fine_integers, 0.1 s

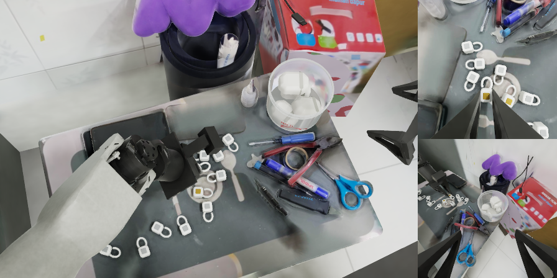R 363 -319 199, 71 44 -55, 53 -85 0, 89. L 460 -10 31, -1 -50 -86, -100 2 0, 18. Camera 175 94 984, 32 -15 -93, -43 -90 0
36288,-31884,19883,-24625,-6975,-13219,8898,45996,-954,3108,19012,-19414,5118,1821

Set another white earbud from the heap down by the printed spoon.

36397,-32053,19919,-24685,-6964,-13262,8888,46104,-1134,2460,18938,-19520,5183,508
